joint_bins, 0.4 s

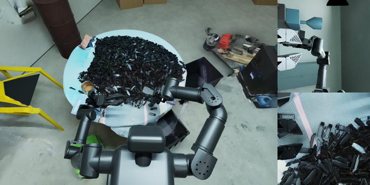R joints -110 -33 121 -101 -87 46 8, 494 -69 50, 19 24 -95, 95 -30 11, 25. L joints -13 33 -5 -93 54 6 -81, 412 136 250, 0 -94 34, -100 0 0, 26. Camera -117 29 1174, 53 0 -85, 3 -100 2

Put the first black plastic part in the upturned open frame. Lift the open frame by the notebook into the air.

144 110 112 129 150 117 126 61 128 128 128 128 128 128 128 62
